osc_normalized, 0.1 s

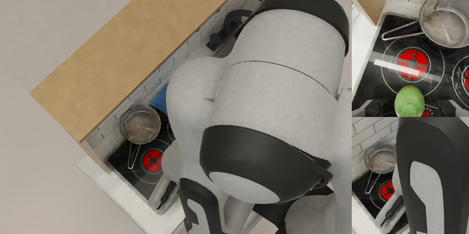R 316 117 48, 20 7 -98, 26 -97 -2, 59. Camera 181 251 1036, 21 -22 -95, -73 -68 0

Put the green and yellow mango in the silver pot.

[-0.001, 0.001, -0.029, 0.000, 0.000, 0.000, -0.52]
